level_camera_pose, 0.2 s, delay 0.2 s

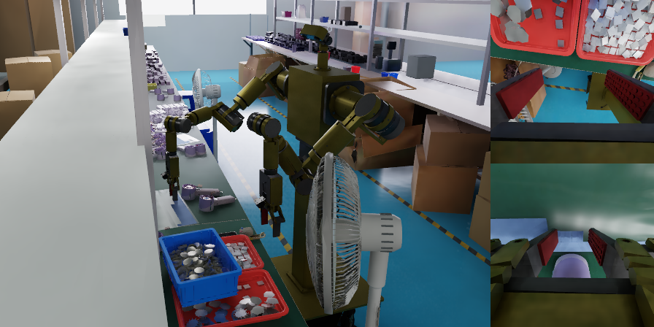R -330 866 1944, -1 100 1, -37 -1 93, 47. L 82 723 1344, 1 100 -2, -36 2 93, 83. Camera 891, 0 34 94, 100 0 0
R418717736499600501463499593047 L520681586501600498464502593083

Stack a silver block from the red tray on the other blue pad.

R418718736499600501462499593049 L520680586
